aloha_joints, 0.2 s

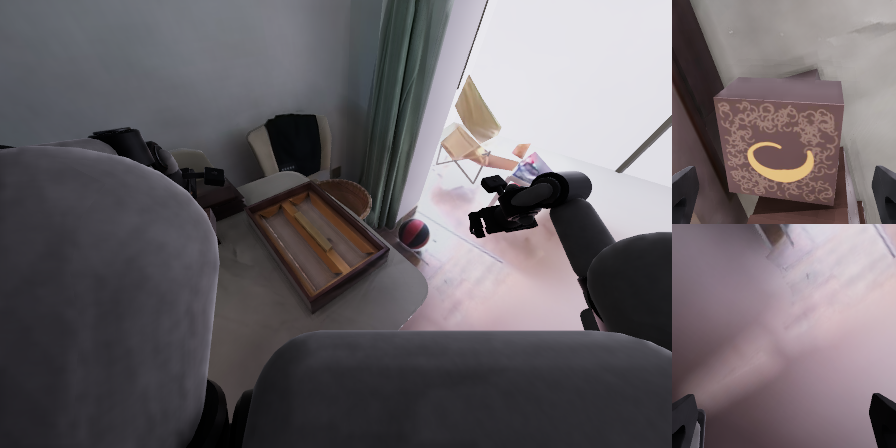R joints 1 42 15 -127 53 89 19, 491 -358 89, 45 -16 -88, 7 -97 22, 89. L joints -46 79 -44 -101 0 28 -62, 502 437 146, 18 5 -98, -92 -34 -19, 89. Torso joints 564. Base. Camera 61 62 543, 70 0 -72, 0 -100 0
[-0.796, 1.384, -0.770, -1.768, 0.005, 0.490, -1.090, 0.99, 0.016, 0.733, 0.269, -2.214, 0.919, 1.560, 0.335, 0.99, 0.564, 0.000, 0.000, 0.000]

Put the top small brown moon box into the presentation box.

[-0.786, 1.382, -0.770, -1.761, 0.005, 0.484, -1.079, 0.99, 0.016, 0.733, 0.269, -2.214, 0.919, 1.560, 0.335, 0.99, 0.564, 0.000, 0.000, 0.000]
